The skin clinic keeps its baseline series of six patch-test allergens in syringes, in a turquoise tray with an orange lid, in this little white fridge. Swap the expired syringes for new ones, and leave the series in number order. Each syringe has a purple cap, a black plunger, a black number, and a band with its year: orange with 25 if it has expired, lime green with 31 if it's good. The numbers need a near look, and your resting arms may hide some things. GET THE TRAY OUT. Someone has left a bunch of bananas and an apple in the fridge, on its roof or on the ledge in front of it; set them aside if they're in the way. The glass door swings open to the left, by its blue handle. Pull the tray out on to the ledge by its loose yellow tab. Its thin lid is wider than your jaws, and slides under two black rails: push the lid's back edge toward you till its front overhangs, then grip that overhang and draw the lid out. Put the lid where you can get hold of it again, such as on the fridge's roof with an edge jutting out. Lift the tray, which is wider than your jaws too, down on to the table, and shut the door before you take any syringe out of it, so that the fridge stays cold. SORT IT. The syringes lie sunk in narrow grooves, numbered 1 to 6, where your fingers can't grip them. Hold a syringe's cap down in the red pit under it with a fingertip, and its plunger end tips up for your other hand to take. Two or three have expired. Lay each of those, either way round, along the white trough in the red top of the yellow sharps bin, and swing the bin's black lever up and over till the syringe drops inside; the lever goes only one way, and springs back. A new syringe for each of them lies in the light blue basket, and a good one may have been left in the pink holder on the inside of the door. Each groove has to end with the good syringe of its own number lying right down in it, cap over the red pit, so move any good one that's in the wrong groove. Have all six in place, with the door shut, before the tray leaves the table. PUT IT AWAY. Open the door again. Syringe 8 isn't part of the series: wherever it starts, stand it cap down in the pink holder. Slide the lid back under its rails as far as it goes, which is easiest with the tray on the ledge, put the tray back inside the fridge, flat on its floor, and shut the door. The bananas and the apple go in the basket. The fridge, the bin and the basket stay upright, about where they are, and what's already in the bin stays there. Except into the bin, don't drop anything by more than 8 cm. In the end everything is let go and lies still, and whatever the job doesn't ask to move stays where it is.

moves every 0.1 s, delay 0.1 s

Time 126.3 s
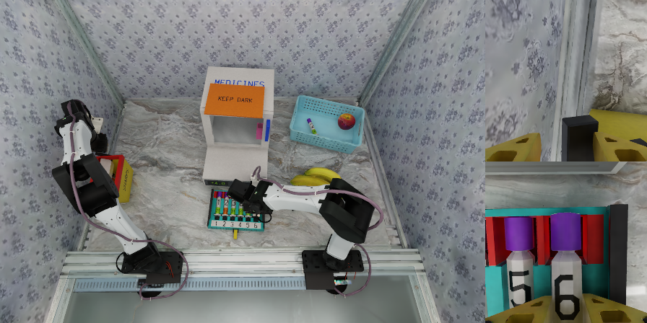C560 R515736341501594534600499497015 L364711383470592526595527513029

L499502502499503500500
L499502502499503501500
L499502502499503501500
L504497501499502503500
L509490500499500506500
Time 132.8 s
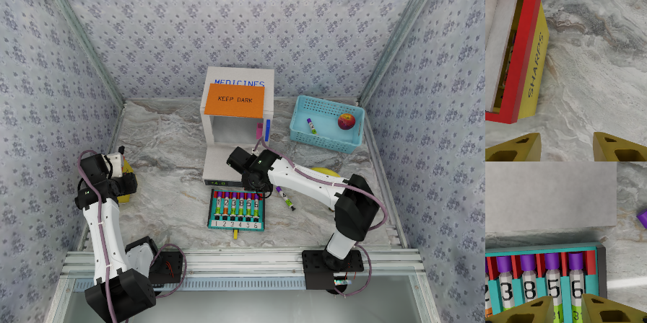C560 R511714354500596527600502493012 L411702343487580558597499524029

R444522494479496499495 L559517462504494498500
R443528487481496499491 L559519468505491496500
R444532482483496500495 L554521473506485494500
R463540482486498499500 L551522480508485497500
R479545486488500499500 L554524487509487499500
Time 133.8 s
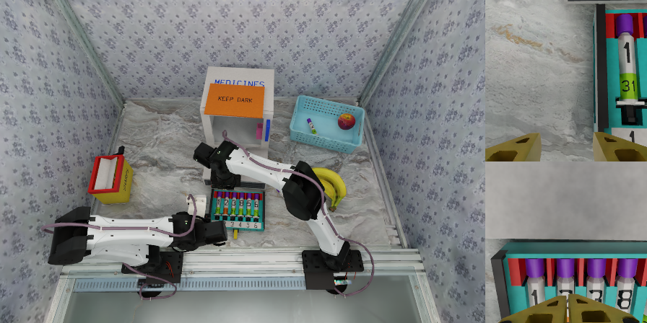C560 R487725353499599511600501499000 L472727325496576564600506499029

R498526493493501500500 L557504506510500490500
R498526492493501499500 L544500506509500492500
R499525492493501499500 L534499506508499494500
R500523493494500499500 L522495506506498496500
R500516495495500499500 L513493507506498496500
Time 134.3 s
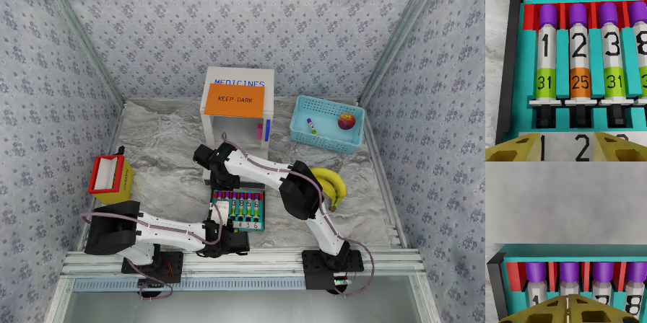C560 R487731351500600506600500498000 L486731325501574567600502497029

R499506498 L507491506505498497500
R498499501 L504492506505498498500
R499497502 L503492506505498498500
R499497503 L503492506505498498500
R500497503 L503493505504498499500
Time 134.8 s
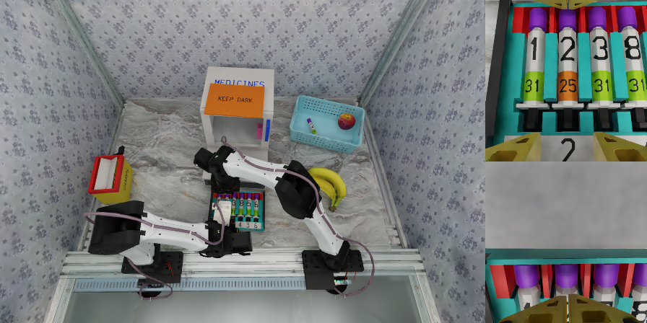C560 R487732351501600504600500498000 L487730326502572569600500498029

R499497502 L503495503503499499500
R499497502 L501497502
R499497501 L498500501
R499497501 L498501500
R499497501 L498501500
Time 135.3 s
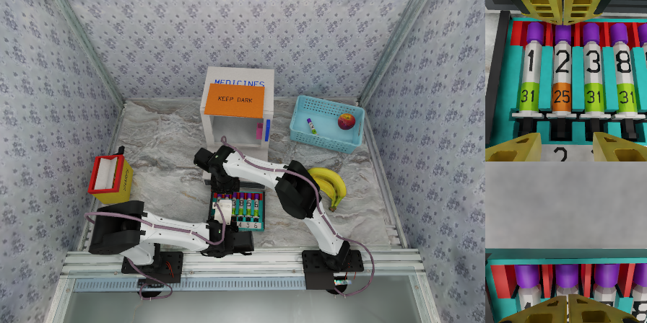C560 R487732351500600504600500498000 L488729327502570571600498499029

R499497501 L498501500
L498501500
L498501500
R502500499 L498501500
R502500499 L498501500
R502500499 L498501500
L498501499
R502500499 L498501499
R502500499 L498501499
R502500499 L498501500
R502500500 L498501500
L498501499
L498501499
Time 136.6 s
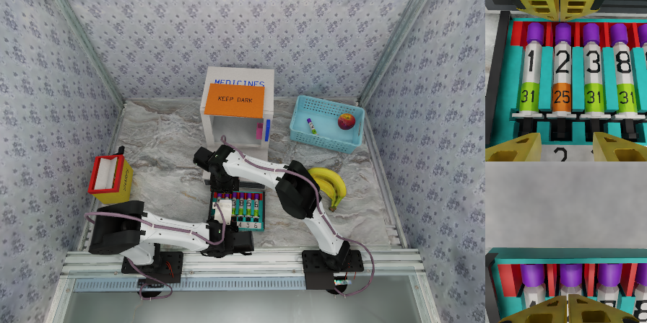C560 R486731351500600505600500498000 L488729327502570571600498499029

L498501499
L498501500
R500505501 L498507500
R500509502501501501500 L498512499
R501512502 L499515499
R502515502 L501516499
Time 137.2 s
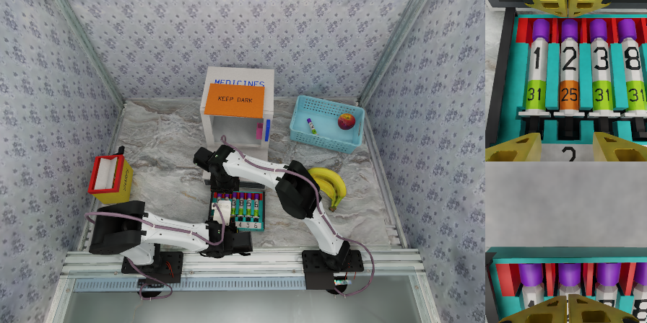C560 R487732351500600504600500498000 L485731326500570571600502499029

R500512502 L505511500
R498507503 L507506500500501496500
R497505504 L510504502500501496500
R498505504 L509505504500501496500
R498507504 L508506506500501497500
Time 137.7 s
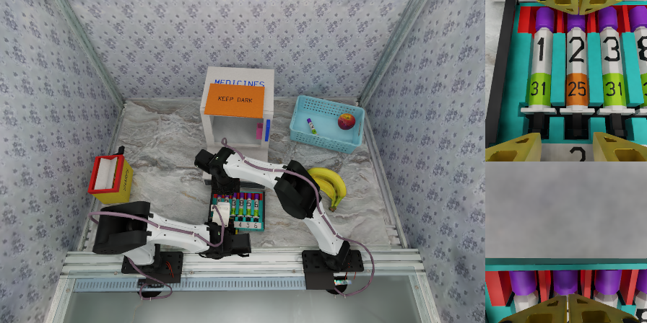C560 R487734351500600504600500498000 L485734326501570571600501498029

R498509504 L507507507
R499511503 L506506509
R500513502 L506506509
R501514502 L506505506
R501514502 L507504503
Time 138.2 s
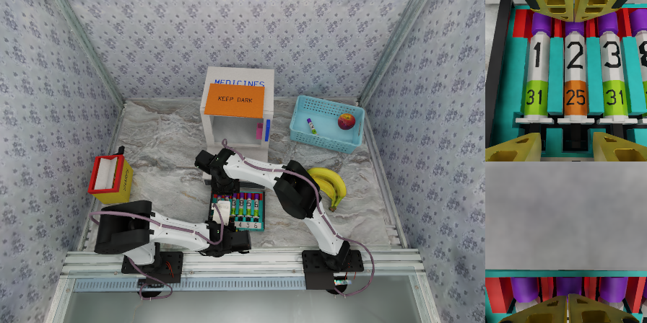C560 R487736351499600505600501498000 L485735329501570571600501498029

R500511502 L507503502
R500509502 L506503502
R500508502 L506503502
R500507502 L506503502
R501506502 L505503501
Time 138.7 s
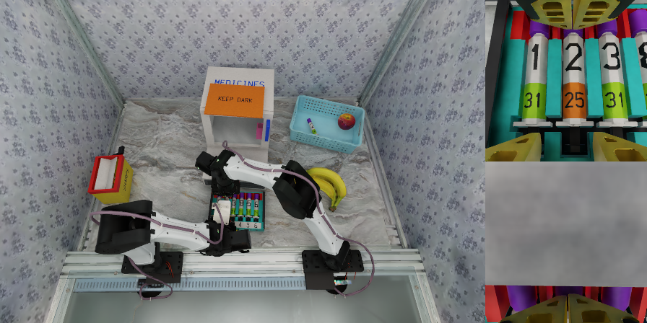C560 R487738351499600505600502498000 L486736329501570572600501497029

R501505502 L504502500
R501505501 L502501499
R502504500
R502502500
hold
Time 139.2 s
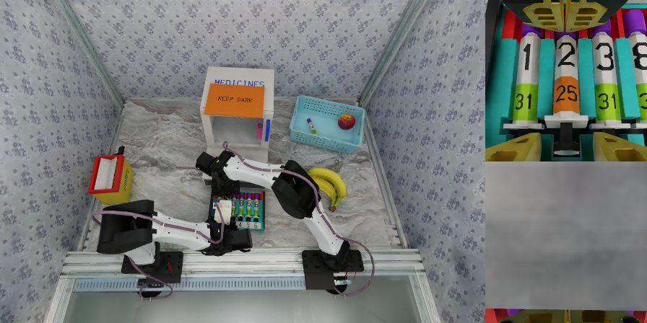C560 R487739351498600505600502498000 L487736329502570571600500497029

hold
L499500500500500500472
L499500500500500500472
L499500500500500500488
L499500500500500500488
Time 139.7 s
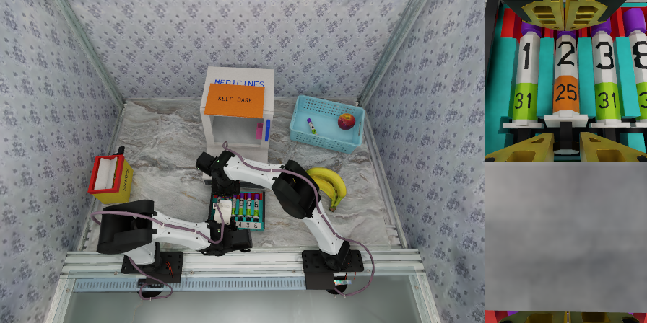C560 R487739351498600505600502498000 L487736329502570571600500497013

R503487500499500498500 L500500500500500500488
R505474500498500497500
R506458502500500498500
R505445505502499501500
R515431506506497504514 L498489500500500501490
R525416507510496506506 L496479500500500502490
R531399508514494509500 L495464500500500503490
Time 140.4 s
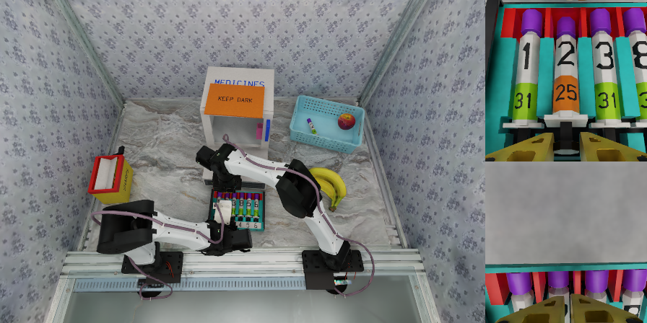C560 R490727353500600505600500497008 L486736329502571571600500497013

R536394507515494511500 L494450500500500504490
R539403506514493509506 L484442494501499503490
R540414506513493507506 L473442488501498503490
R541423512513492505505 L449452491502498505490
R540425517515491506500 L434460497502498505490
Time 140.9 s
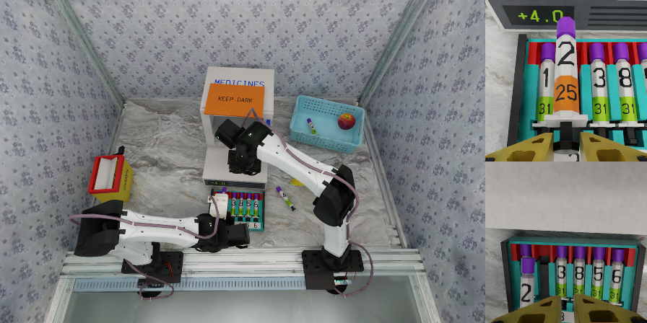C560 R503696358488597519599512501007 L482718327503571570600499497013

R544430523515491506500 L421468506503498506490
R547434526516490505500 L415474510504500508490
R550443531515490504505 L415478512503503512490
R550451533514489503505 L419479511503506513490
R551461537513488502505 L423480510502508512490
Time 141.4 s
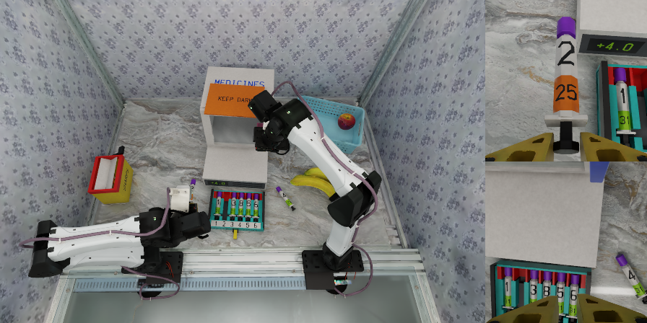C560 R524681373487594531599513504012 L452706331502568573600495502013

R551466540513488501500 L428481509501510510490
R549471543512488501500 L439485508500511509490
R527475530511488502500 L468487507501518508490
R525482534510488501500 L475480515506523504490
R509486522507489502500 L495474519511528502490
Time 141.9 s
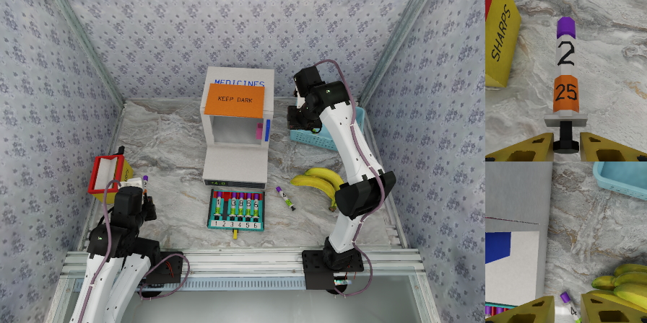C560 R546677388489592537599509508014 L418704330482573566597503524013

R516487534509490502500 L485468528514528502490
R528490543511492502500 L471463535515526504490
R534497552511492502506 L446459538517517505490
R534503557512492502506 L437457541518515508490
R526511558512491502506 L440459540517513510490
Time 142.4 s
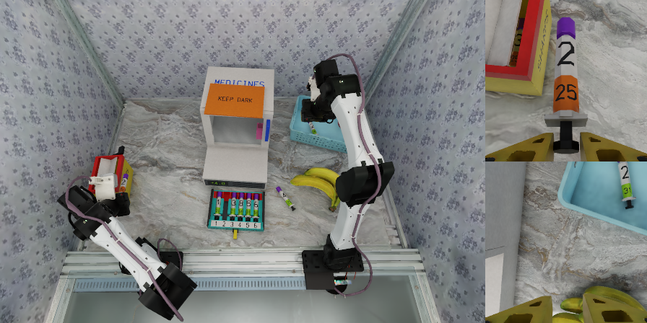C560 R562683403491593536599507509020 L399703335492574567598495518013

R520516556512490502500 L440460536516509511490
R515523555512489503500 L452472530514507510490
R513528556512490503500 L463481526513506509490
R510537553510490503500 L480490521511506507490
R508547550507491503500 L489494517510505506490
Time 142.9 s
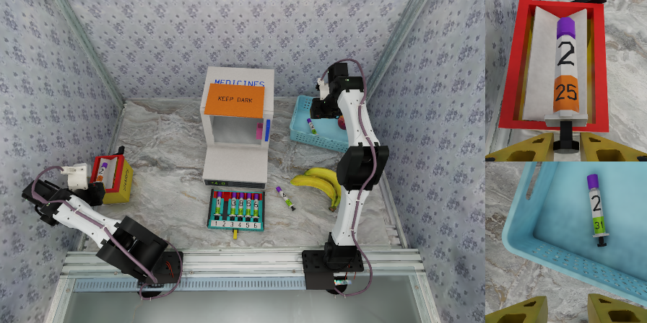C560 R574704421489593535599506513022 L380702342492570571599497514013

R505548546506491503506 L495491514509504505490
R504545543505492504506 L498490512508504504490
R503531540507493504500 L499487511508504503490
R502517540510494504500 L500487511507504503490
R500503536511494503500 L501488510507504502490
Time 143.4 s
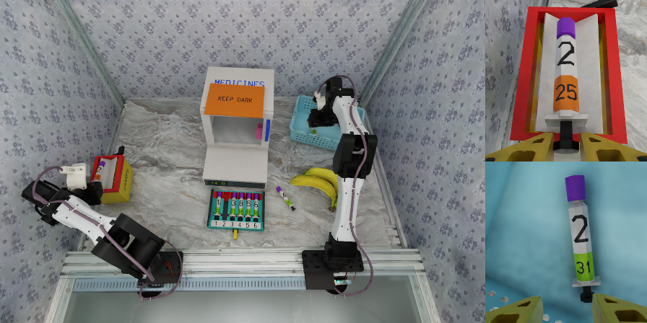C560 R579730430488595528598508515028 L379703343491568573599499513013

R498496533511494503500 L501488510507504502490
R495490527510495503500 L501489509506503502490
R493486520509495503500 L501492506504503501490
R493483516509495503500 L501494504
R493482516509495504500 L500496502
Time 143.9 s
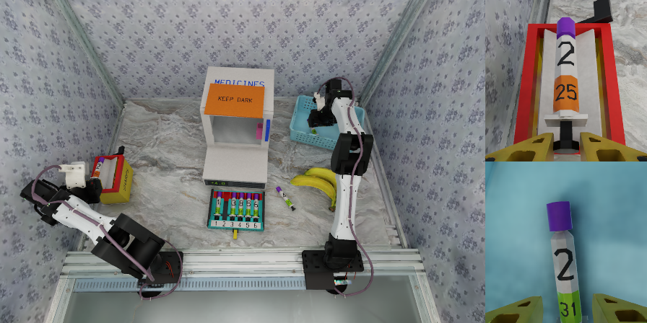C560 R579733434487595529598508517028 L379700345492564576599499511013

R493482516509496504500 L500497501
R493482516509496503500 L499497500
R494484514508497503500 L498498500
R495488510506497502500 L499498500
R497492505503498501500 L499498500
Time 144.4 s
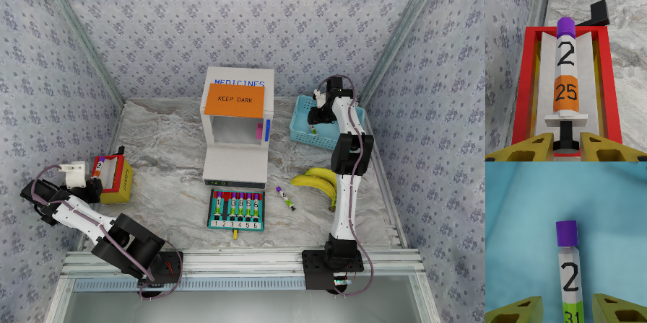C560 R578729437483592535597510521028 L379700345492564577599499511013

R499495502 L499498500
R500497501
hold
R500501498
R500501498 L500502499
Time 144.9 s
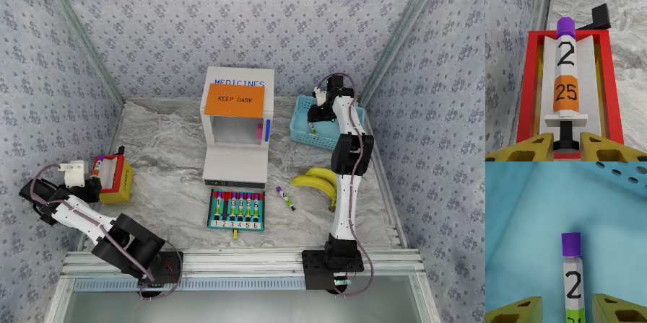C560 R578728438483591536597510522028 L379699346492564577599500510013

R500501498 L500502499
R500501498 L501502499
R500501498
R500501498
R500501498
R500501498
R500501498
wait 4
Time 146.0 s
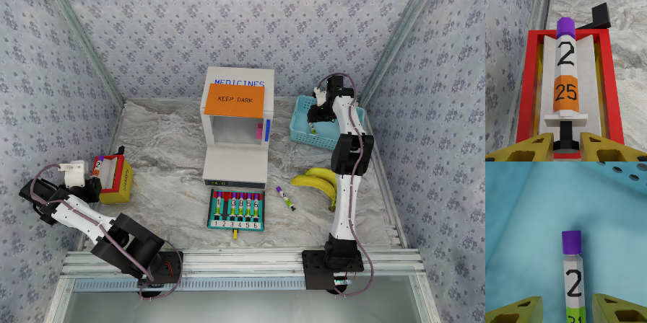C560 R577728438482592536597510522028 L379700345492564577599500510014

hold
R501509501500498502500
R502518501500495505500
R502524501500495505500
R503529500500496505500
R502530499499497503500
R499527499500497503500
R498521500501498502500
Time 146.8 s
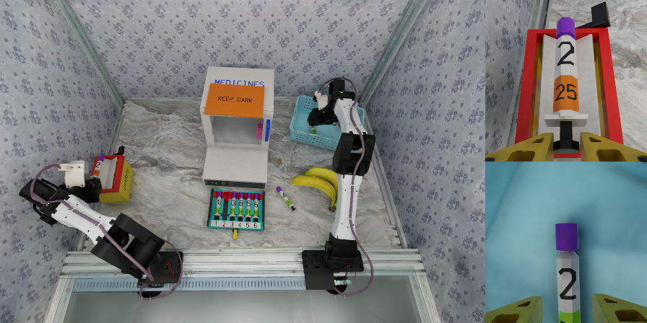C560 R579734437479592534596513524028 L379700345492564577599500510014

R498520499501498502500
R499515499
R499511501502498502500
R499506502502498502500
R499502503503499502500
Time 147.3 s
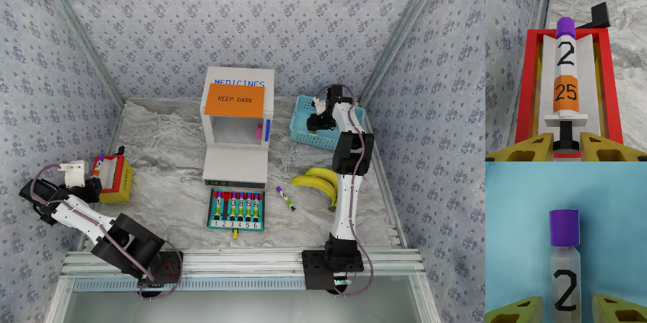C560 R578739435479592532596514524028 L379700345492564577599500510014

R499503502502499502500
R499503501
R499503500
R499503500
hold
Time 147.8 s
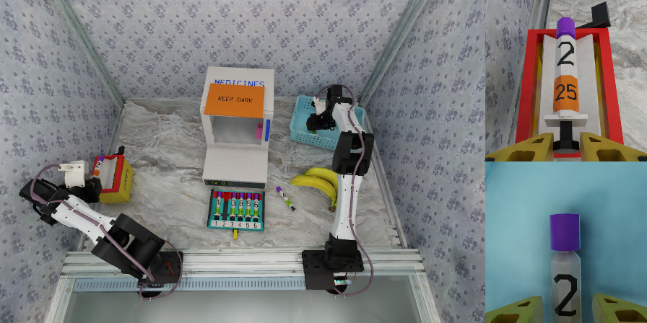C560 R578741435478592532596515525028 L379700345492564577599500510014

R500498501
R501497502
R500497501
R500497500
R500497500
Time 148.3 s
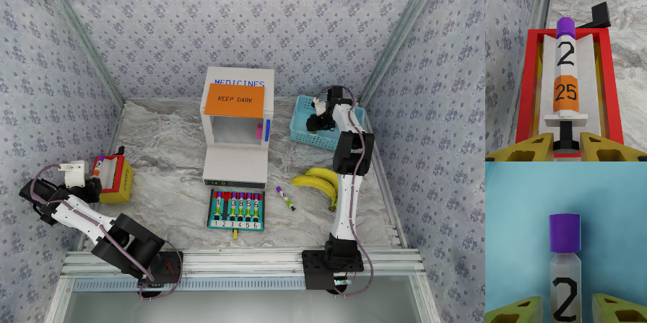C560 R578741436476591533595515525028 L379700345492564576599500510014

R500497500
R500497500
R500497500
R500497500
R500498500
R500498500
R500498500
R500498500
R500498500
R500498500
R500498500
R500498500
R500498500
R500498500500500500472 L498507504
R500498500500500500472 L497515508501499501490
R500498500500500500485 L496521511
R500498500500500500485 L492521514502499503490
R500498500500500500485 L488515513502499504490
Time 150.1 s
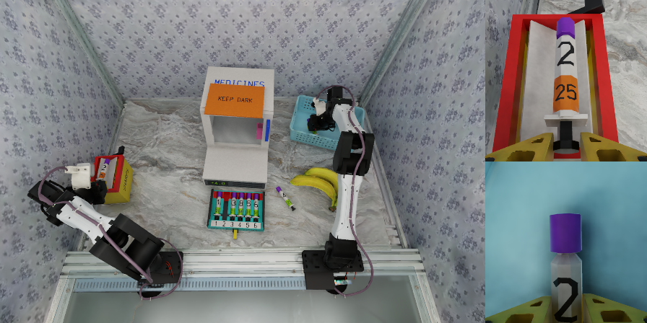C560 R578741436476591533595515525016 L382707346494565575600498509014

L487513511502499504490
R500483498 L489512507502498503490
R500468495498500500490 L491512505502498502490
R500447490499501499490 L492508505
R501429488502502499490 L493505505
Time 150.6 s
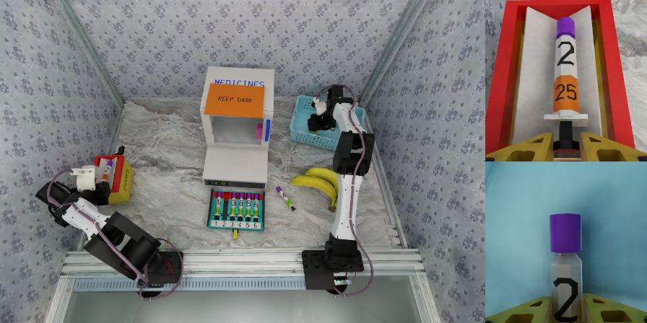C560 R578735435476592532595516525016 L380712348493565576600500510014

R502421478503503498490 L494503504
R504416473503505497490 L494503504
R501421469504506497490 L494502504500499500518
R499429467503508496490 L494502504500499500518
R490446462500509496490 L496501503500499500515
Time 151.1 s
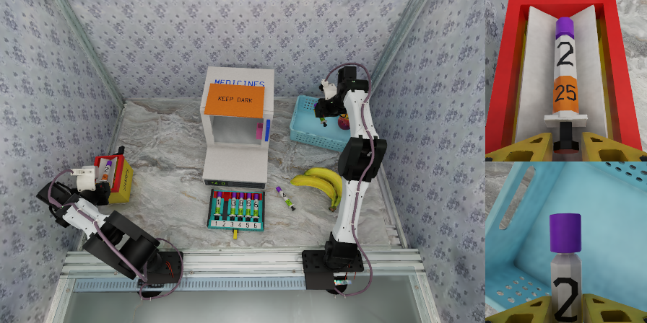C560 R578701427478589541596512525016 L380713348493565576599499510029

R482462456497510497490 L496499502
R468481450493510497490 L498487501
R458489448492510497490 L500477500500500499500
R452495447492511497490 L500469505496498503500
R451497447493512497490 L500464509492495507500
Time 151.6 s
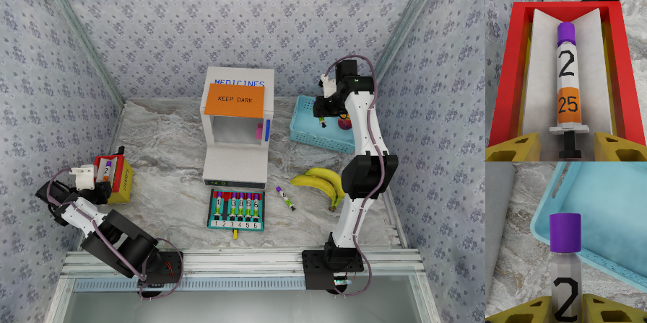C560 R562685404482590540598511519016 L378708351490565575599502511030

R450501445493514496490 L507474524481490518500
R450503444493514496490 L510483535470483527500
R450505445493515496490 L510490541463479534500
R450507447493515496490 L500494537460473539500
R451512451494515495490 L491500529466474537500
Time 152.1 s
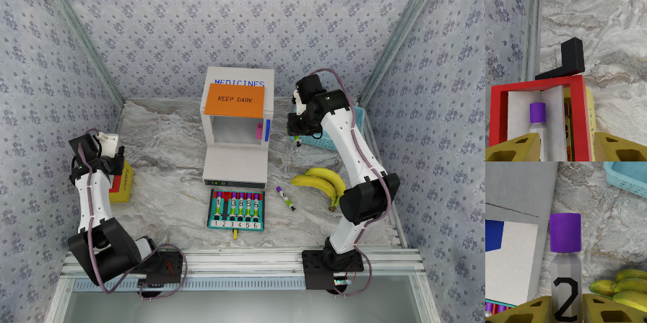C560 R537682380485593534598511513016 L391703376466580550593537505030

R451518453495515495490 L490501522473478534500
R453526456495515494490 L489502512485485525509
R453530459497515494490 L491502509494490518509
R452536464498514495490 L493503504499495512509
R450544468499514495490 L495504506502498508500
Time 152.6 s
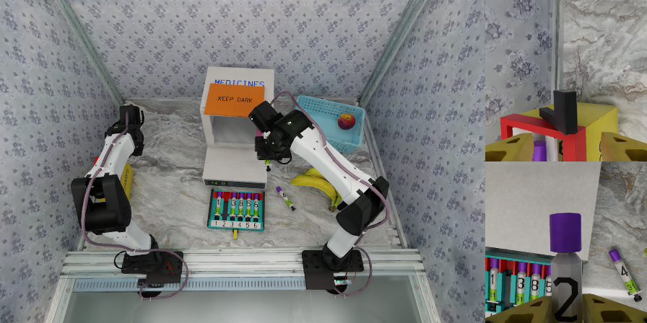C560 R517687360488595529599510508016 L391707383444576532582557507040

R447555475500514494490 L495503505502498506500
R444564479500513494490 L495503501500498505500
R443568481501511493490 L494501500499498505500
R444567481502510494490 L494500498499498504500
R452563486503508495490 L494501498499498504500
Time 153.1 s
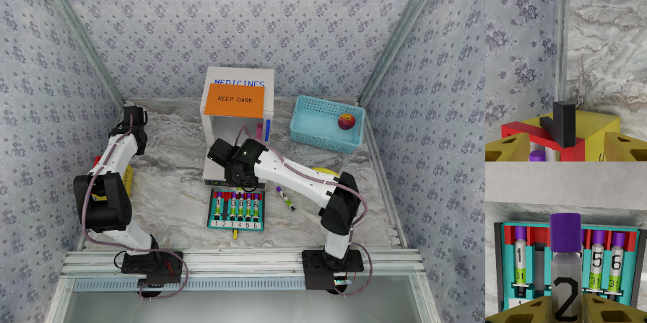C560 R495706345494597524600505503016 L391708385442574535580559508042

R460559491504507496490 L495501497498498503500
R476552500505506497490 L495502497498498503500
R489550505506505497490 L497502497
R499545506505505496490 L498500498
R503543505504504494490
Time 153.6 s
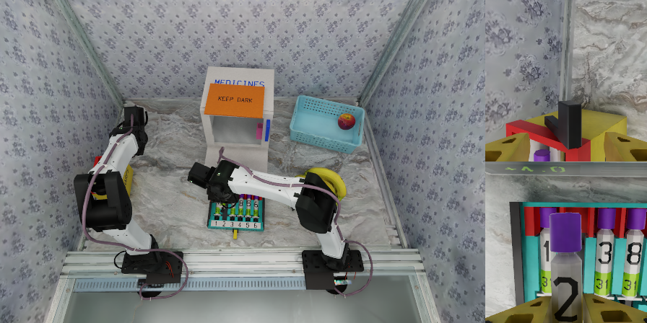C560 R486722341495597523600505500016 L390708385439572533578562509042

R502533505504503494490
R501527505505503495490
R503523504504503494490
R505523503504503493490
R505522503504503493490
